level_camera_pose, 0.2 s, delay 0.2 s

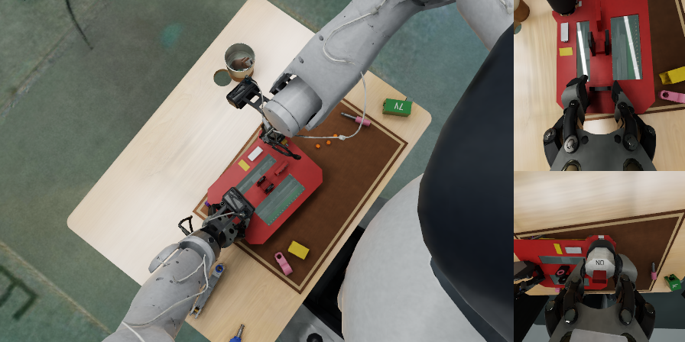R 40 992 275, -13 99 9, 69 3 73, 50. L -36 1030 91, 47 66 58, 71 11 -70, 39. Camera 1109, 0 98 17, 100 0 0
R510748319487599509569503573050 L491757273547566558571511430039

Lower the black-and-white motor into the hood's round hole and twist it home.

R510750318487599509569503573008 L491757273547566558571511430000
